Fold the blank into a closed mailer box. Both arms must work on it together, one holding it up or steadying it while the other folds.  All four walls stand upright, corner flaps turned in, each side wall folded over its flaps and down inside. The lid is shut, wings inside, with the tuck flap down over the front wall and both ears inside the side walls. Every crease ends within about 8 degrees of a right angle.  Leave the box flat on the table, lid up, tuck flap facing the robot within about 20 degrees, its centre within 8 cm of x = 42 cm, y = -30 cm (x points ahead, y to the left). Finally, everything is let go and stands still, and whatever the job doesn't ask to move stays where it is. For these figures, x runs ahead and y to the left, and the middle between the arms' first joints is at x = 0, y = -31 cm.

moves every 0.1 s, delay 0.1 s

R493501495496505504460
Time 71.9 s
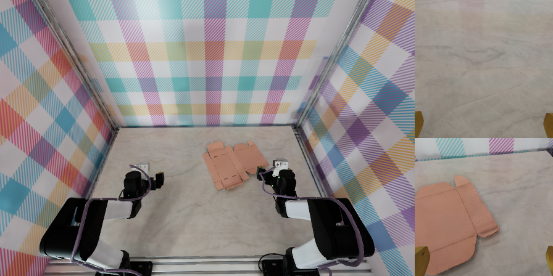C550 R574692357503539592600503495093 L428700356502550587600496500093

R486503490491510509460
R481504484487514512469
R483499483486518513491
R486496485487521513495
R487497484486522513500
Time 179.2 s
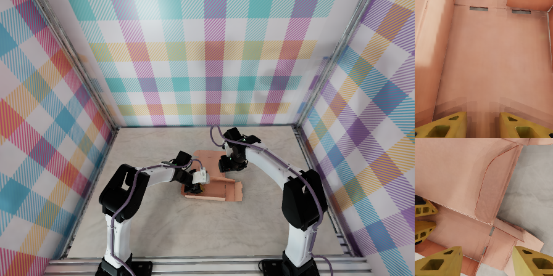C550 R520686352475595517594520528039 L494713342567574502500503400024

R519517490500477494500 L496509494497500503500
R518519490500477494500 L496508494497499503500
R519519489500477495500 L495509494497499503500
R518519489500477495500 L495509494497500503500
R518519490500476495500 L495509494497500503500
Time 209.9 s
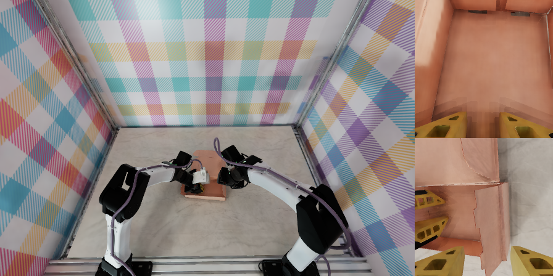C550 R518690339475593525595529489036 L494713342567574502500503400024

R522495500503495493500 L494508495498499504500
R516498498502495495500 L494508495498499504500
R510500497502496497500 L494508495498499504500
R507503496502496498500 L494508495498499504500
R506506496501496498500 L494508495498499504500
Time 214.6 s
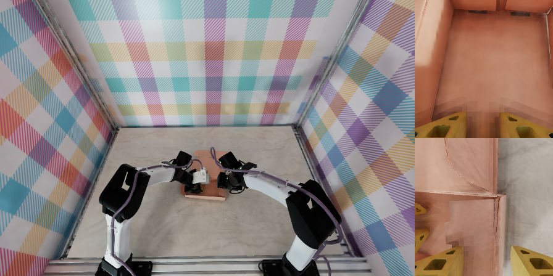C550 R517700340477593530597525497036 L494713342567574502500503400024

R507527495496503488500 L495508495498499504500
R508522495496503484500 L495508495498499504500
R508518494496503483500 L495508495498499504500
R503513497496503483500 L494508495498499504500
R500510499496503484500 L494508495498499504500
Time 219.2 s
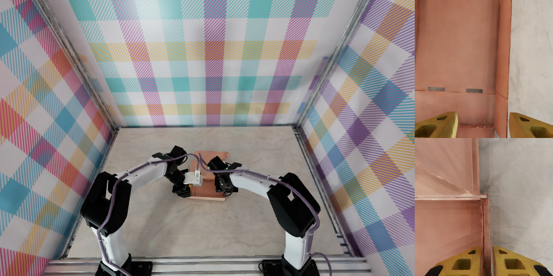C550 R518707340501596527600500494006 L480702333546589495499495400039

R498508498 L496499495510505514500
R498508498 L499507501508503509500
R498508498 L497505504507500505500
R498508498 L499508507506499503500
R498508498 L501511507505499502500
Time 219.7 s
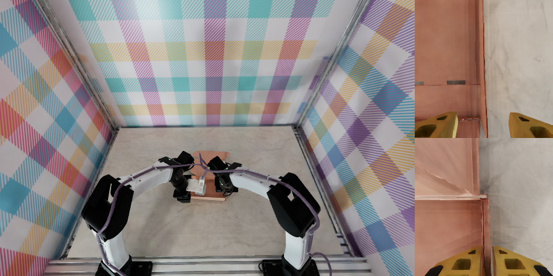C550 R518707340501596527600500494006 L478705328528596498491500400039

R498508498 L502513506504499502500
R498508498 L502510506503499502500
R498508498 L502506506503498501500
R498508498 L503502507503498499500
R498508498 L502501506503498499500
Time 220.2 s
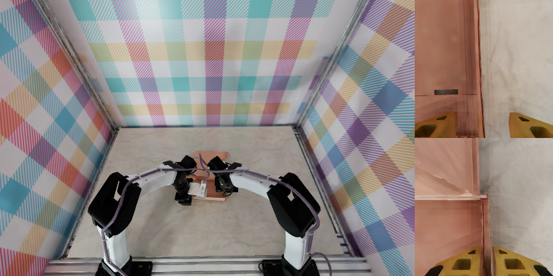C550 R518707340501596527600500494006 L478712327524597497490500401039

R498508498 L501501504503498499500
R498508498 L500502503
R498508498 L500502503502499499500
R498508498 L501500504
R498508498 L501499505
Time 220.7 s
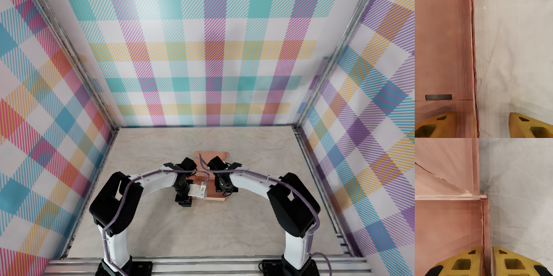C550 R518707340501596527600500494006 L478714327524597497491500400039

R498508498 L501499505
R498508498 L501499505
R498508498 L501499505
R498508498 L501499505
R498508498 L501499505
R498508498 L501499505
R498508498 L501499505
R498508498 L502490502501498497500
R498508498 L503481500500497494500
R498508498 L496479504500496493500
R498508498 L490478508501495491500
R498508498 L492478507502496491500
R498508498 L494478508503497492500
R498508498 L502481513503500491500
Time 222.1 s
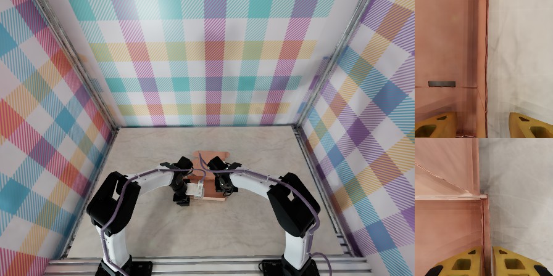C550 R518707340501596527600500494006 L476714328527596497495498400039

R498508498 L506483519503501489500
R498508498 L506484526502501488500
R498508498 L508485531502501488500
R498508498 L513485531502501489500
R498508498 L514484525502501490500
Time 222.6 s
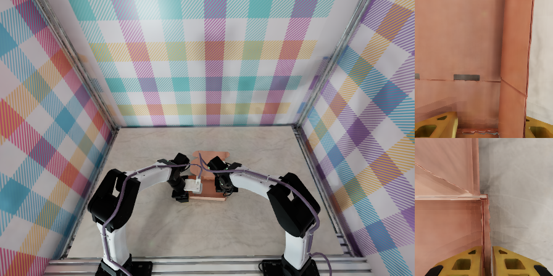C550 R518707340501596528600500494006 L475714333532595496496498400039

R498508497 L515483524503501490500
R497508497 L515483522504501490500
R497508497498498501494 L517483522505501490500
R497508497498498501494 L519482522506501490500
R497508497498498501494 L522482522506500489500
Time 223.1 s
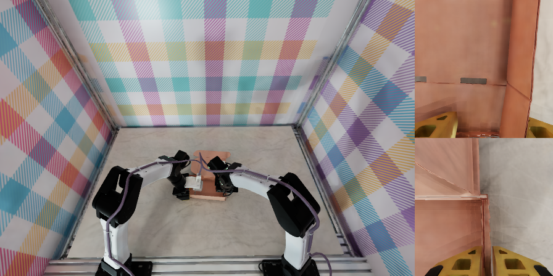C550 R518707340502596528600500492006 L476714334533594493495494400039

R497508497498498501494 L524482522507500489500
R497508497498498501494 L525481523507500489500
R497508497498498501494 L523481524507500489500
R497508497498498501494 L522481523507500490500
R497508497497497501494 L521481523508500489500
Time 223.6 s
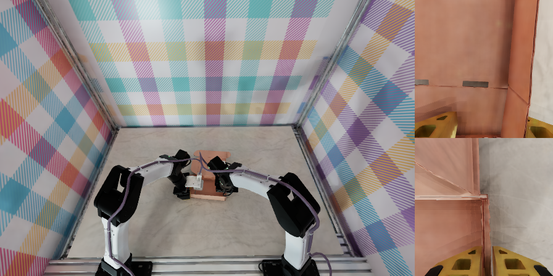C550 R518707340502596528600501491006 L477714335534594492495494400039

R496508497497497501494 L521482522508500489500
R496508497497497501494 L521482522508500489500
R496508497497497501494 L521481522508500489500
R496508497497497501494 L521482522508500490500
R496508497498497501494 L521482522508500490500
R496508497498497501494 L520482522508500490500
R497508496497497501494 L520482522508500490500
R496508497497497501494 L520482522508500490500
R496508497498497501494 L520481522508500490500
R496508496498497501494 L520481522508500490500
R496508496497497501494 L519482520507500490500
R496508496497496501494 L518482520508500491500
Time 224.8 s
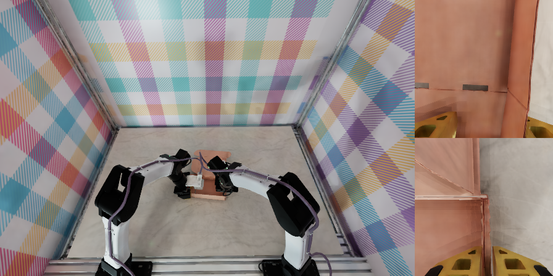C550 R519707340502596528600500491006 L478714335535593492495494400039

R496508495497496501494 L517482520508499491500
R496508495497496501494 L517483520508499491500
R497508495497496501494 L517483520508499491500
R496508495497496501494 L516483519508500492500
R496508495497496501494 L516483519508500492500
R496508495497496501494 L516483519508500492500
R496508495497496501494 L516483519508500492500
R496508495497496501494 L516483519508500492500
R496508495497496501494 L515483519507500492500
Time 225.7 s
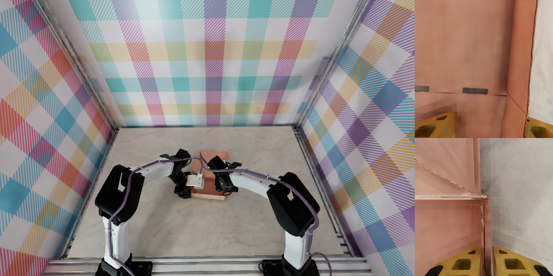C550 R519707341502596528600501490006 L478713336536593493495494400039

R496508494497495501494 L512486516506499493500
R495508492496495500494 L510488513506499494500
R495508491496495500494 L509489512505499495500
R495508491496495500494 L509489512505499495500
R495508491496494500494 L508490512505500495500
R495508491496495500494 L508489512505500495500
R495508491496495500494 L508490512505500496500
R495508491496494500494 L508490512505500496500
R495508491496494500494 L508490512505500496500
R495508491496494500494 L508490512505500496500
R495508491496494500494 L508490512505500496500
R495508491496494500494 L508490512505500496500
R495508490496494500494 L507491511505500496500
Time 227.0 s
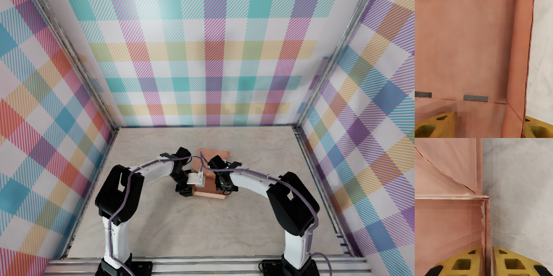C550 R519707342502596529599501488006 L480712338539592495495496400039

R495508490496494500494 L507492510505500496500
R495508490496494500494 L507492509505500496500
R495508489496494500494 L507492509505500496500
R495508489496494500494 L507492509504500496500
R495508490496494500494 L506492509504500496500
R495508489495494500494 L506492509504500496500
R495508489495494500494 L506492509504500496500
R495508489496493500495 L506492509504500496500
R495508489496493500494 L506492509504500497500
R495508489495493500494 L506492509504500497500
R495508489495494500494 L506492509504500497500
R495508489495493500494 L505492509504500497500
R495508489495493500494 L505492508504500497500
R495508489495493500494 L505493508504500497500
R495508489495493500494 L505493508504500497500
R495508489495493500494 L505493508504500497500
R495508489495493500494 L500490513502500498500
R495508489495493500494 L496487519501500498500
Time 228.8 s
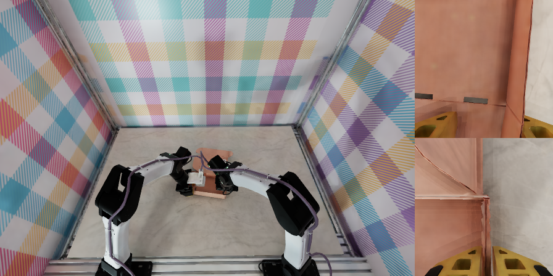C550 R519707342502596530599501488006 L481711338540592495495497400039

R495508488495493500494 L494479521
R494508485494492500494 L491474518
R494509481493491499494 L492467516
R496510477491490497494 L496461515502500496500
R499512474490489496494 L498467518501494492505
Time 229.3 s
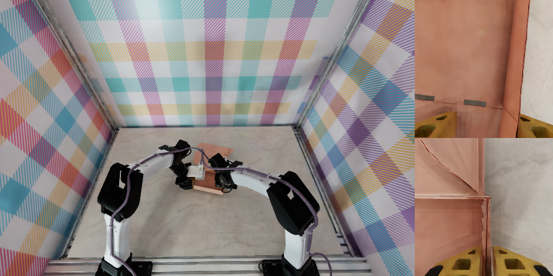C550 R518706346500594535598507484006 L480705344540592495495497400040

R499513472489488495494 L500474521501488488505
R500514471489488495494 L499478523499482485500
R501511474490490495494 L495483519496479486500
R507508482493494496494 L487490506489478490500
R508508483493495496494 L485493500486477491500
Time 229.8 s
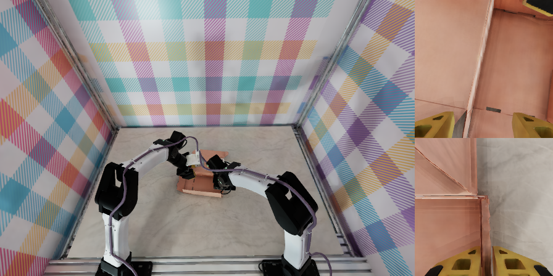C550 R516707344498595532599506489006 L483697356555583507510502400044

R508508483493495496494 L484496497485477491500
R508508483493495496494 L483498495484477491500
R508508483493495496494 L482497496485477491500
R508508483493495496494 L483494498486477491500
R508508483493495496494 L485493499486477491500
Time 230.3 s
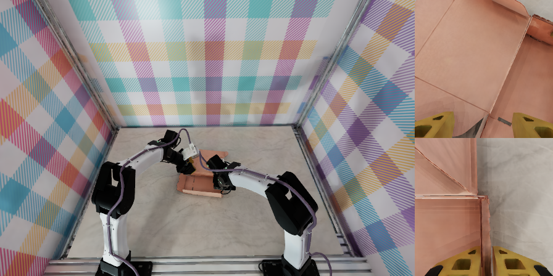C550 R515707344498595532599505490006 L482696363563576515534490407044

R508508483493495496494 L486494500487477491500
R508508483493496496494 L486496500486476490500
R508508483493496496494 L485498501486476490500
R507508483493496496494 L486498503487476490500
R508508483493496496494 L487498504488475490500
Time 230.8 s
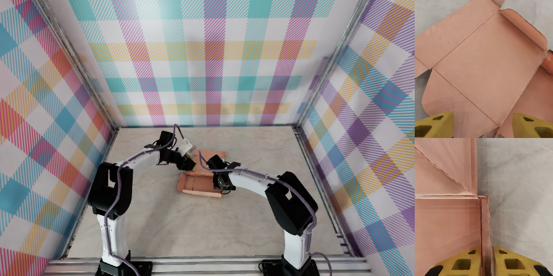C550 R515707344498595532599505490006 L481694368569568525555475420044

R508508483493496496494 L489499504488475490500
R508508483493496496494 L490500504488475490500
R508508483493496496494 L490501506489475490500
R508508483493496496494 L489503506489474490500
R508508483493496496494 L489505506489474491500
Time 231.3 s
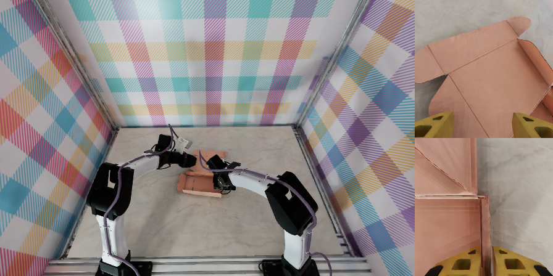C550 R515707344498595532599505490006 L482695373571560536567457439044

R507508483493496496494 L489507508489473492500
R508508483493496496494 L487509504489476495500
R508508483493496496494 L487513498490480497500
R508508483493496496494 L488517492489484500500
R508508483493496496494 L488519489489487501500
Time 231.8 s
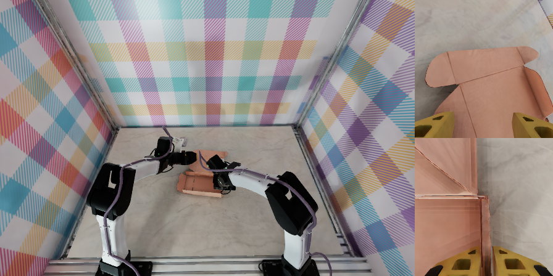C550 R515707344498595532599505490006 L481694377570554547571444458044

R508508483493496496494 L488519489490488502500
R507508483493496496494 L487520488490488502500
R508508483493496496494 L487519488491490503500
R508508483493496496494 L487516490493491505500
R507508483493496496494 L487514492494493506500
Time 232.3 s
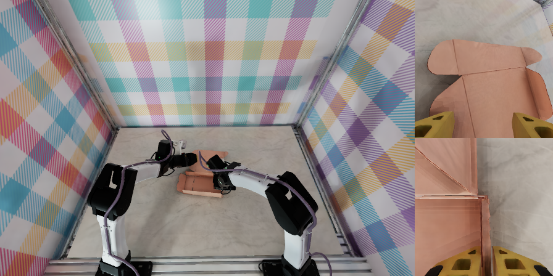C550 R515707344498595532599505491006 L481697375569554548571437470044

R508508483493497496494 L487514491495494506500
R508508483493497496494 L487514491495494506500
R508508483493497496494 L487514491495494506500
R508508483493497496494 L487515491495495507500
R508508483493497496494 L487515490495495507500
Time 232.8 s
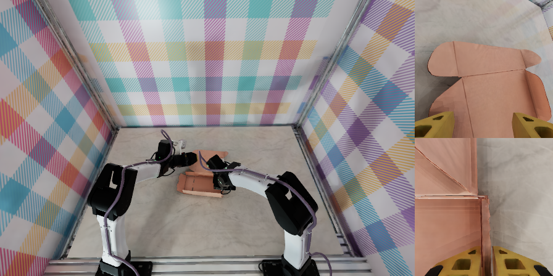C550 R515707344498595532599505491006 L481697376569554549571436471044

R508508483493497496494 L487515490495495507500
R508508484493497496494 L487515490495495507500
R508508483493497496494 L486515490495495507500
R507508483493497496494 L487515490495495507500
R508508483493497496494 L488513491496495506500
R508508484493497496494 L489510492496496506500
R508508483493497496494 L490509492496496505500
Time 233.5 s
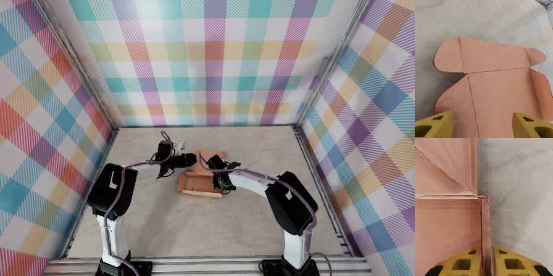C550 R515707344498595532599505491006 L481698375567555549572436472044

R508508483493497496494 L490508493497496505500
R508508484493497496494 L490508493497496505500
R508508483493497496494 L490508493497496505500
R508508483493497496494 L490507493497497505500
R508508484493497496494 L491507493497497505500
R507508484493497497494 L492505494497497504500
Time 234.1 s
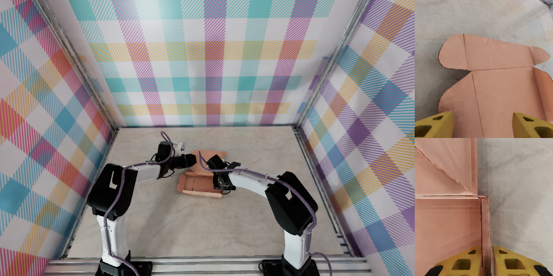C550 R515707344498595532599505491006 L480699375566556550573437474044

R507508484493497497494 L493504494497498504500
R508508483493497497494 L493504494497498504500
R508508483493497497494 L493504494497498504500
R508508484493497497494 L493504494497498504500
R508508483493497497494 L493504494497498504500
R508508483493497497494 L491505491497498503500
R507508483493497497494 L490505489498499503500
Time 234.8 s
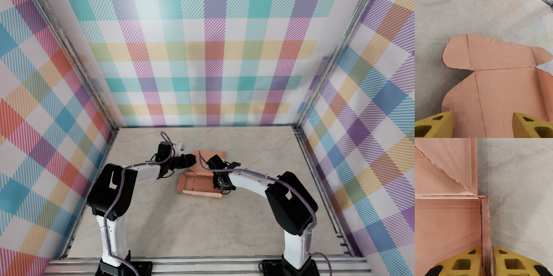C550 R515707344498595532600505492006 L479700375565557550574438475044

R507508484493498497494 L491506491
R508508483493498497494 L492505495
R507508484493498497494 L494505497499499502500
R507508483493498497494 L497503499
R508508483493498497494 L499500502
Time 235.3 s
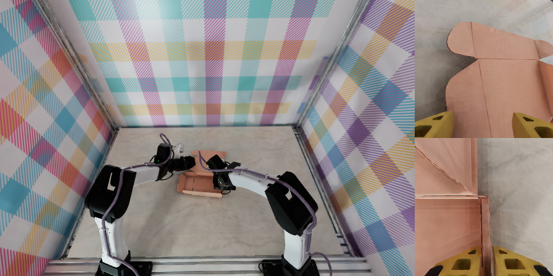C550 R515707344498595532600505492006 L478701372564559549575438476044

R508508484493498497494 L499499505
R508508484493498497494 L499499504
R507508484493498497494 L500498504
R508508484493498497494 L500497505
R508508484493498497494 L500497505
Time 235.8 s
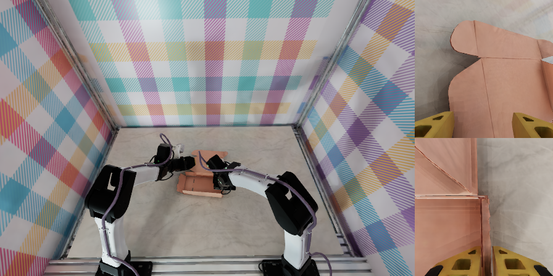C550 R515707344498595532600505492006 L478701372563559549575439477044

R508508483493498497494 L500497505
R508508484493498497494 L500497505
R508508484493498497494 L500497505
R508508484493498497494 L500497505
R508508483493498497494 L500497505
R508508483493498497494 L500497505
R507508484493498497494 L500497504
R507508484493498497494 L500500502
R508508484493498497494
R508508484493498497494
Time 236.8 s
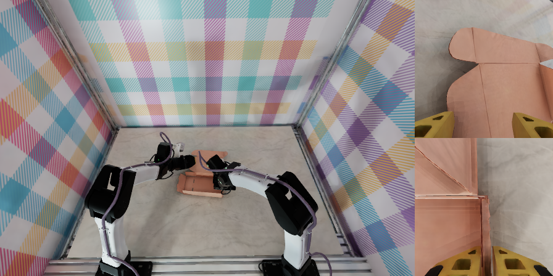C550 R515707344498595532600505492006 L478700373563559550576439477044

R508508484493498497494
R507508484493498497494
R506508485493498496494 L495506499495499501500
R506508486493498496494 L491509497491498502500
R505507487493498496494 L488512497489497502500
R505508487493498496494 L488514495488497502500
R504508488493498496494 L487516495489497501500
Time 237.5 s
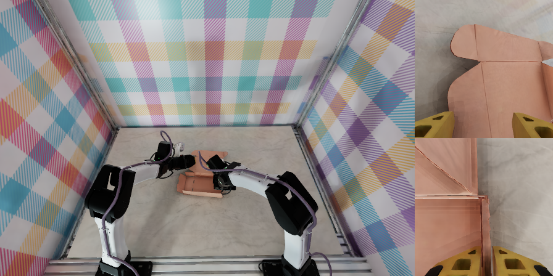C550 R515707344498595532600505492006 L478700373562563547577439480044

R503507490493498497494 L487516498489496501500
R502507491494498497494 L487517501489495500500
R500507493494498497494 L488518504489494500500
R499507494495499498494 L489521504489494500500
R500507494495499498494 L489524501489495500500
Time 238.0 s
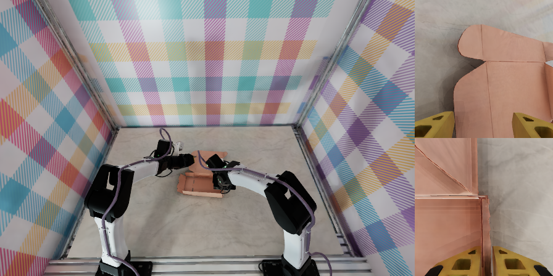C550 R515707344499595530600503492006 L476701373560566544578439486044

R500507494496499499494 L490522499491496500500
R500508493496499499494 L490520498492496500500
R500507494496499499494 L491517499494497500500
R500507494496499499494 L492517499494497500500
R500507494496499499494 L492517499494497500500
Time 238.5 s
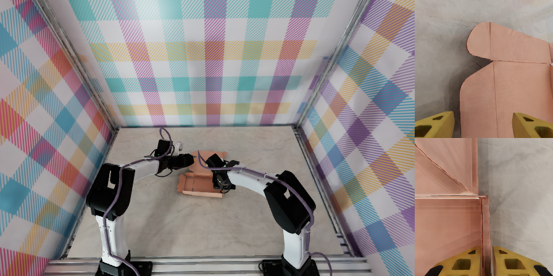C550 R515707344500596530600503492006 L476702373560568543578438489044

R500507494496499499494 L491517500494497500500
R500507494496499499494 L492516500494497500500
R500507494496499499494 L492516500495497500500
R500508494496499499494 L492516500495497500500
R500507494496499499494 L492517500495497500500
R500508493496499499494 L492517500495497500500
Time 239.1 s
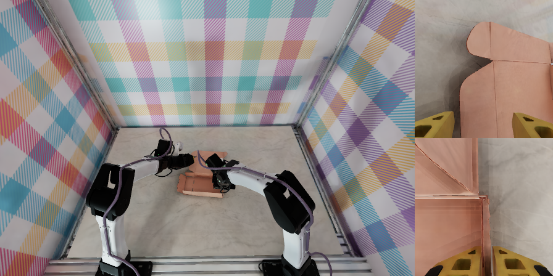C550 R515707344500596529600502492006 L476702373560568542578438490044

R500507494497499499494 L492517500495497500500
R500507494497499499494 L492517500495497500500
R500508494497499499494 L492517500495497500500
R500508493497499499494 L492515500496498500500
R500508493497499499494 L495509500497499500500
R500507494497499499494 L498503499
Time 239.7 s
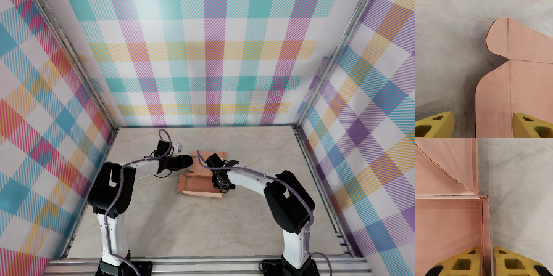C550 R515707344500596529600502492006 L474706373558570541578438494044

R500508494497499499494
R500507494497499499494
R500507494497499499494
R500507494497499499494
R500507494497499499494
R500507494497499499494
R500507494497499500494 L505501498498499500500
R500507494497499499494 L510502497496498501500
R500508493497499499494 L515502497495498501500
R500507494497499499494 L517503497495497501500
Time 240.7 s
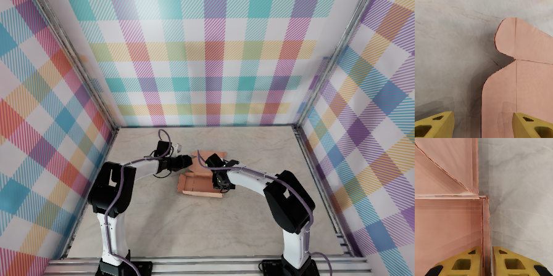C550 R515707344500596529600502492006 L473706373558571541578438497044

R500508494497499499494 L517499496496499501500
R500507494497499499494 L512496495497499501500
R500507494497499499494 L508491498
R500507494497499500494 L505488499
R500507494497499499494 L506488500501500501500
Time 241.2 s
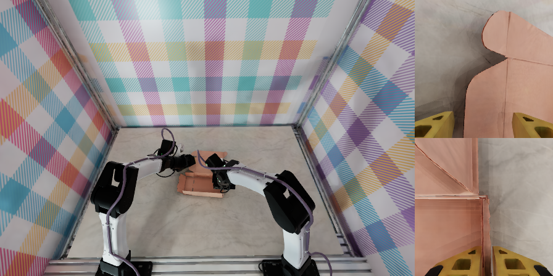C550 R515707344500596529600502492006 L477706373557573538578438502044

R500507494497499499494 L506488501
R500507494497499500494 L506489500
R500507494497499499494 L506489500503501500500
R500507494497499499494 L507489500503501500460
R500507494497499500494 L508487500503501500460
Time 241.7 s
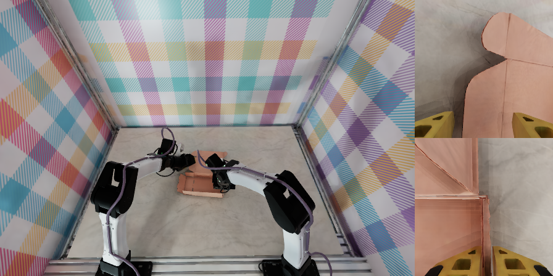C550 R515707344500596529600502492006 L477706373556574538579438502034

R500507494497499499494 L508486500503501500475
R498507495497498500494 L512483498503503499494
R498507495497498500494 L512485497503503499500
R498507495497498500494 L512486496503504499500
R498507495497498500494 L511487496503503500500
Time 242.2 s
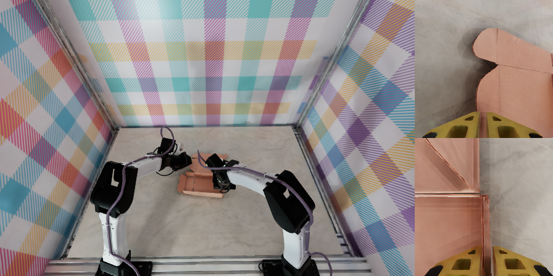C550 R516707343501596529600501492006 L476705374555574539579439505004

R498507495497498500494 L510488496503503501496
R498507495497498500494 L509488496504502505496
R498507495497498500494 L508488496506502509496
R498507495497498500494 L508487496507502512496
R498507495497498500494 L509487495508503513496
R498507495497498500494 L509487494508503514496
R498507495497498500494 L508488494508503514497
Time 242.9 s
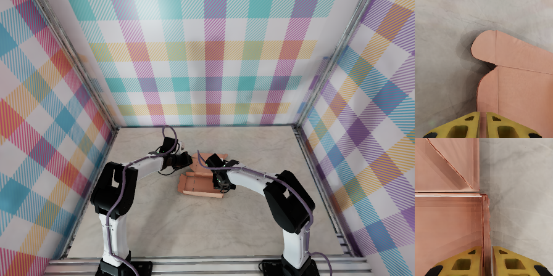C550 R516707343501596529600501492006 L476704374549577542584445504004

R498507495497498500494 L508488494508503515497
R498507495497498500494 L508489494507503515497
R498507495497498500494 L508489494507503515497
R498507495497498500494 L507490493507503515497
R498507495497498500494 L507490493507502514497
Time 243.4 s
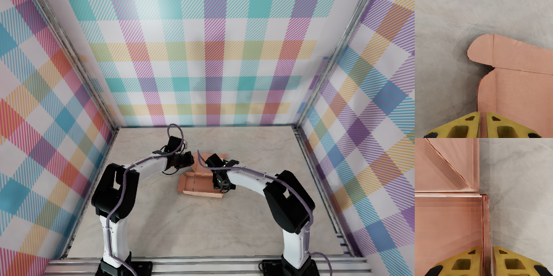C550 R516707343501596529600501492006 L477702375537580546591458500003

R498507495497498500494 L506491493507502515497
R498507495497498500494 L505491492506502515497
R498507495497498500494 L505492492506502515498
R498507495497498500494 L504492492506501515498
R498507495497498500494 L504493492506500515498
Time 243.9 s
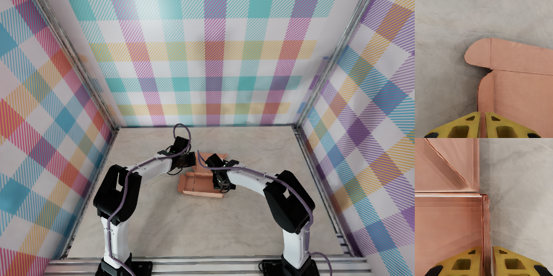C550 R516707343501596529600501492006 L479701375526581552596471497003

R498507495497498500494 L503493492506500515498
R498507495497498500494 L502493491505499515498
R498507495497498500494 L502494491505499514498
R498507495497498500494 L501494491505498514498
R498507495497499501494 L501494492505498514498
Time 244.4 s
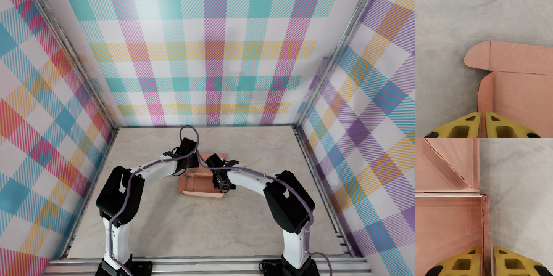C550 R516707343501596529600501493006 L480699374515581557599484496002

R498507495497499501494 L501494492504497515498
R497507495 L502495492504497514498
R497507495497500501494 L504495493504498513498
R497507495497500501494 L504498495503499509498
R497507495497501502494 L505500496502499505498
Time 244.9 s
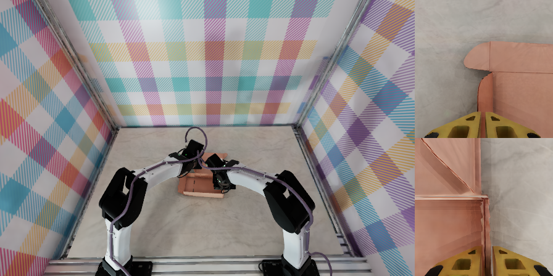C550 R516707343501596528600500495006 L481698372503579561600499497002

R497507495497501502494 L504501497501499503498
R497507495497501502494 L504500497
R497506495497501502494 L504500497
R497507495497501502494 L504500497
R497507495497501502494 L504500497
R497507495497501502494 L504500497
R497507495497501502494 L504500498
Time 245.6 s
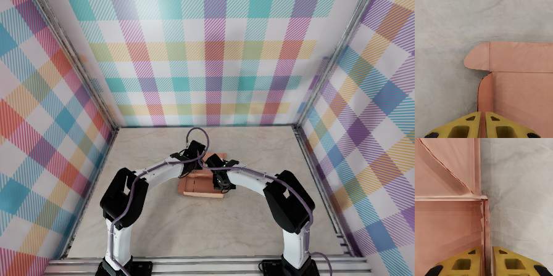C550 R516707343501596528600500495006 L481698372500579562600502497002

R497506495497501502494 L504500499
R497507495497502502494 L504500500
R497507495497502502494 L504499500
R497506495497502502494 L504499500
R497506495497502502494 L504499500
